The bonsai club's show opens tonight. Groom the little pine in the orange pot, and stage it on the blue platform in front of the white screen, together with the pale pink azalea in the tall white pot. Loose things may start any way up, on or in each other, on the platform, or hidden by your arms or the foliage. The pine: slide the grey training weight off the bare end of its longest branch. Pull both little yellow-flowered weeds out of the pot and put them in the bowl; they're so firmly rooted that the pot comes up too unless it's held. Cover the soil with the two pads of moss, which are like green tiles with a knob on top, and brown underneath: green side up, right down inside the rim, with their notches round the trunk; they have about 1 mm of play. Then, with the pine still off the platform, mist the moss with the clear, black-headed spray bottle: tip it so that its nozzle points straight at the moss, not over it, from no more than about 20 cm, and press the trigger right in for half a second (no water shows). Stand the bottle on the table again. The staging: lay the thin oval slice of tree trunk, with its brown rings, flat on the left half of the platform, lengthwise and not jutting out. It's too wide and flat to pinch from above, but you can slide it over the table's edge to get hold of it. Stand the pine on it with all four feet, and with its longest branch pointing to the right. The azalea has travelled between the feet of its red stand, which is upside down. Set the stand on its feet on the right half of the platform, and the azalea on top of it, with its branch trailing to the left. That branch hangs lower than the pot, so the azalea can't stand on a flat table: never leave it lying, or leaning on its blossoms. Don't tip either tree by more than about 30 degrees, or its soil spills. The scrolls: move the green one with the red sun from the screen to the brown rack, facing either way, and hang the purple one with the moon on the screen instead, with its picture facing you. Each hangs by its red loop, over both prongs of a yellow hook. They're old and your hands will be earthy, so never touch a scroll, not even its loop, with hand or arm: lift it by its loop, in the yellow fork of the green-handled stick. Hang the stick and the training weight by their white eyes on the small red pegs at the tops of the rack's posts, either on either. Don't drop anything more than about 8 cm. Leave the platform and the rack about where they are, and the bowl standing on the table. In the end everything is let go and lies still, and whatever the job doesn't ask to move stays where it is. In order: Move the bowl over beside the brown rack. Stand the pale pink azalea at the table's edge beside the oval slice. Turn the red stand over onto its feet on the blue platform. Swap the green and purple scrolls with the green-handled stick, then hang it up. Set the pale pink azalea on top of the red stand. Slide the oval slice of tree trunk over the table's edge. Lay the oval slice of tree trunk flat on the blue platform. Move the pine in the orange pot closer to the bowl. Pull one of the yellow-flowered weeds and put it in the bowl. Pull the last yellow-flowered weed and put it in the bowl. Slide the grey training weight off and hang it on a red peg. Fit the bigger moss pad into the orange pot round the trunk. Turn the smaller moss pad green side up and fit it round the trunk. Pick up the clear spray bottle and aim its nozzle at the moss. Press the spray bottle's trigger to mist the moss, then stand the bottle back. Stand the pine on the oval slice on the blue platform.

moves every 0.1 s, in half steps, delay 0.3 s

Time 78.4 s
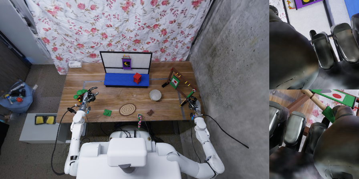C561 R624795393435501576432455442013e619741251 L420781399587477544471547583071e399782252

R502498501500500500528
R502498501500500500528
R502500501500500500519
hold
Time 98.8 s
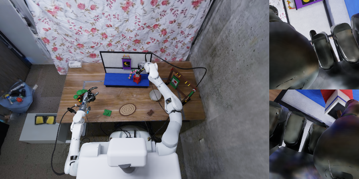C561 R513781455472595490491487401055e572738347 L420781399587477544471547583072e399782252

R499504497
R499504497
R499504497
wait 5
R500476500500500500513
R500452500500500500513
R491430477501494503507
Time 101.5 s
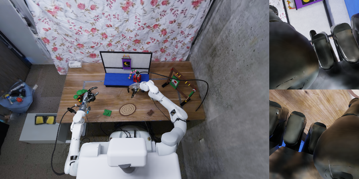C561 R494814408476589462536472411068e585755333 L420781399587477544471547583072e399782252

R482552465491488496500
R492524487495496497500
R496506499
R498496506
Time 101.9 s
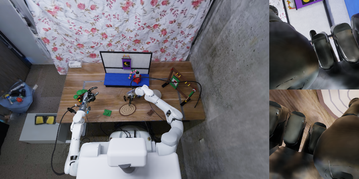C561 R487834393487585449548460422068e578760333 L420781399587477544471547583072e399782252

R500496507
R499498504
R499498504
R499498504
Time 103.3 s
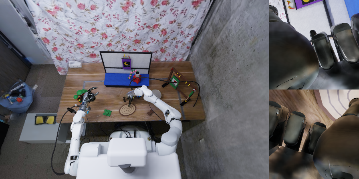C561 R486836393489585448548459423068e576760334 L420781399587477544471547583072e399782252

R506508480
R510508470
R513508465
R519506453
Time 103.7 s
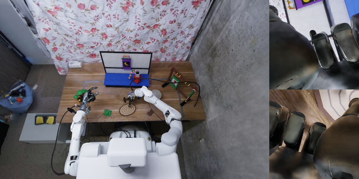C561 R487838392488585448548460422068e577761333 L420781399587477544471547583072e399782252

R521506442
R523508439
R523508439
R523508439
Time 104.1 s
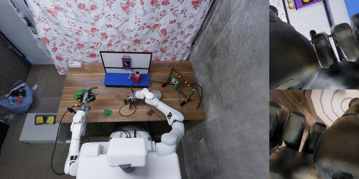C561 R489838387488585448548460422068e582762329 L420781399587477544471547583072e399782252

R524508437
R524506437
R523506439
R517508449
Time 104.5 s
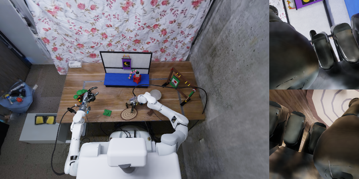C561 R493838376488585449548460422068e589763323 L420781399587477544471547583072e399782252

R512506463
R506496480
R501484496
R497464505
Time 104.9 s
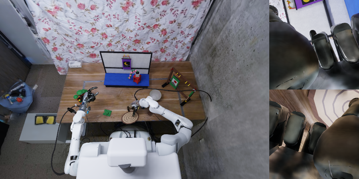C561 R497838368488585449548460422068e595763318 L420781399587477544471547583072e399782252

R493444510
R495460508
R498484503
hold
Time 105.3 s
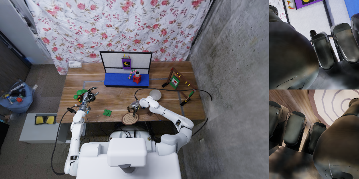C561 R497834367489584447548458423068e596762318 L420781399587477544471547583072e399782252

hold
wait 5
R506496494495506504467
R511494490490514508467
R525488488482528512489
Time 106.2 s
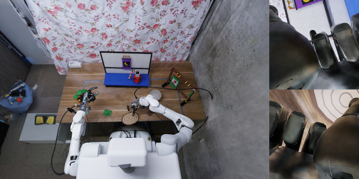C561 R497830367489584448549459423068e597760318 L420781399587477544471547583072e399782252

R531482482475538517500
R539478480471544519500
R541476477470548521500
R547478476468550520500
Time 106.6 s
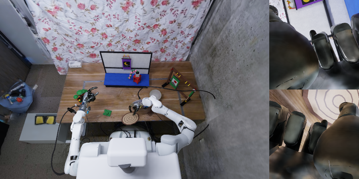C561 R500828365475577441541454421035e601760313 L420781399587477544471547583072e399782252

R548480474469550518500
R547488468470550516500
R542496461469550515500
R533512452467550517500
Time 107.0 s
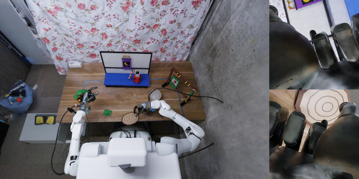C561 R507823360443556440521440423035e611755300 L420781399587477544471547583072e399782252

R525524447469550515500e519480419
R519534441467550514500e511496414
R515534440466552516500
R510538444465552513500
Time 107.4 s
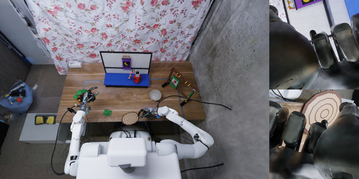C561 R514822352417535456503425434035e618747286 L420781399587477544471547583072e399782252

R507542445466550511500e484536399
R497542453469548511500e475554403
R488542464469546511500
R470540483469546511500
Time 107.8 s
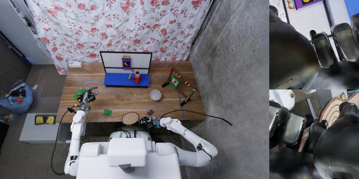C561 R517829342403519484491411455035e619748270 L420781399587477544471547583072e399782252

R457542493466550509500
R447534504468548508500
R445524515471544508500
R457514518480532506500
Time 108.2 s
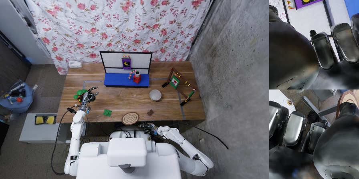C561 R514838336402512515485403481035e612759254 L420781399587477544471547583072e399782252

R468508513485522505500
R486506510492512502500
R494500506
R503502507
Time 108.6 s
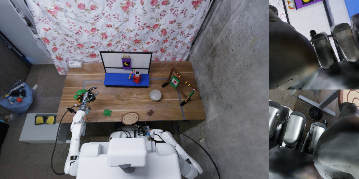C561 R505843338408513537487401502035e601772248 L420781399587477544471547583072e399782252

R501500506
R502500504
hold
hold
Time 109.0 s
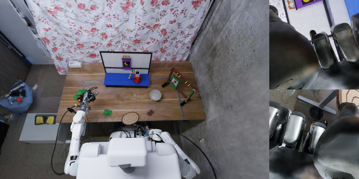C561 R503843338410514541488401507035e598775248 L420781399587477544471547583072e399782252

R493502515
R484502525
R479498529
R477498528
R480500527
R479500525
R487500513
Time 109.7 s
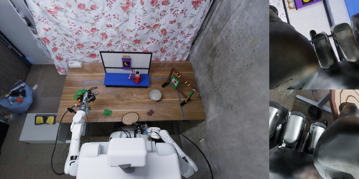C561 R501844343410514542487401507035e595778251 L420781399587477544471547583072e399782252

R493498503
hold
hold
hold
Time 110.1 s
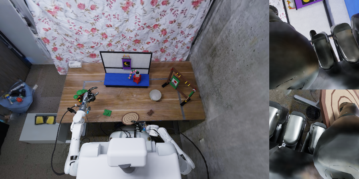C561 R498844347410514542487401506035e593781255 L420781399587477544471547583072e399782252

R498500499500500500465
R498500499500500500465
R500500500500500500495
hold
hold
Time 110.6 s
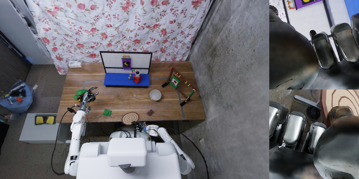C561 R498844347410514542487401507006e593781255 L420781399587477544471547583072e399782252

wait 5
R501482498
R502464497500498500498
R506442494502488501498
R513434492503482499498
R507420526504478498498
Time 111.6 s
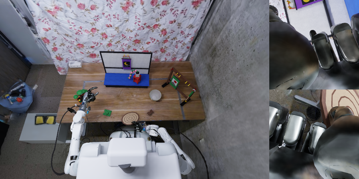C561 R498842347410514542487401507005e594780256 L420781399587477544471547583072e399782252

R494412553504476501498
R482414593506480502498e529474650
R475430608506482499498e518464667
R470444619504486498498
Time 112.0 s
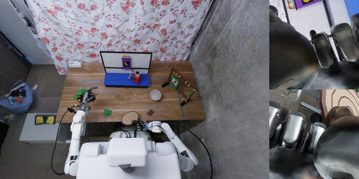C561 R498831345406515531487401507005e598778262 L420781399587477544471547583072e399782252

R464450617503490499498
R459456619e467466631
R456460619e468456622
R458474620503506499498
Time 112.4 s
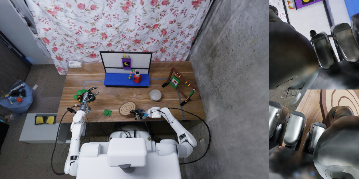C561 R493815367403513518487401503005e599773294 L420781399587477544471547583072e399782252

R451480619503510499498
R448494614500514500498e445472581
R445500617502520501498e445468574
R444516612503526499498
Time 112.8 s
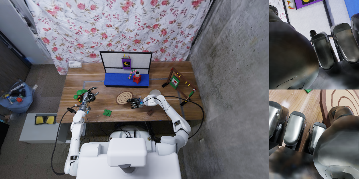C561 R484809391403513519487401502005e591768316 L420781399587477544471547583072e399782252

R436526602500528500498
R432536594500534500498
R432542594500538500498e408502528
R428544582499542502498e399500523
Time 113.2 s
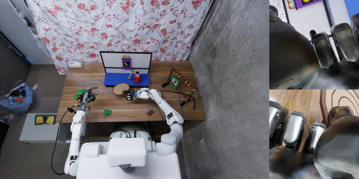C561 R473810414407512535488401503005e577765329 L420781399587477544471547583072e399782252

R427544579500544500498
R438534555500536500498
R453524536500528500498
R480510520500516500498
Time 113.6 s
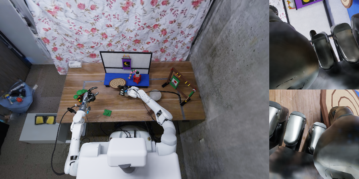C561 R460818433421512560490401506005e558766334 L420781399587477544471547583072e399782252

R491502506
R501498506
R502498504
R499496502
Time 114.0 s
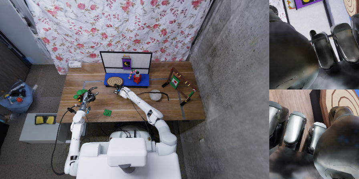C561 R452823439432512572491401507005e543765335 L420781399587477544471547583072e399782252

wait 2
R500508500499502502498
R499518497498504503498
R501524496
R503524495
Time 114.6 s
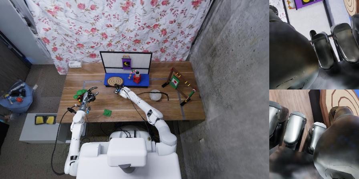C561 R452823440432512573491401507005e542765335 L420781399587477544471547583072e399782252

R502514497
R501510498
R499506497
R499504497
